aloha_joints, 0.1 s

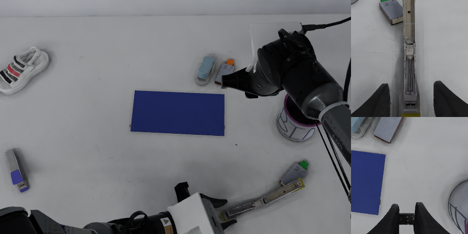R joints 23 109 -91 -6 58 21, 418 -145 137, 32 2 -95, 6 -100 0, 11. L joints -56 110 -35 19 -45 -10, 203 -84 37, 31 -83 -47, -94 -35 1, 34. Camera 1 8 868, 44 0 -90, -1 -100 0
[-0.983, 1.926, -0.616, 0.326, -0.779, -0.179, 0.39, 0.395, 1.907, -1.582, -0.105, 1.011, 0.359, 0.12]

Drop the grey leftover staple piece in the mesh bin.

[-0.972, 1.878, -0.583, 0.350, -0.740, -0.194, 0.39, 0.316, 1.854, -1.457, -0.133, 0.930, 0.386, 0.07]
